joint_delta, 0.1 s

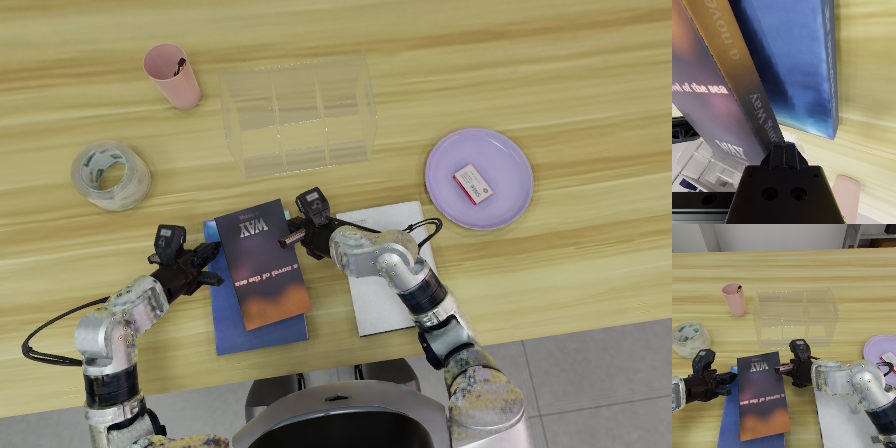R joints -29 -9 22 -6 68 62 -31, 303 40 74, 50 56 -66, -41 82 40, 0. L joints -7 40 11 -16 -62 72 -8, 282 164 75, 57 -48 -66, 26 87 -42, 0. Camera 117 -4 764, 25 -4 -97, -14 -99 1

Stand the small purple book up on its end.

R465477561491419417647500 L547500509446522375447500
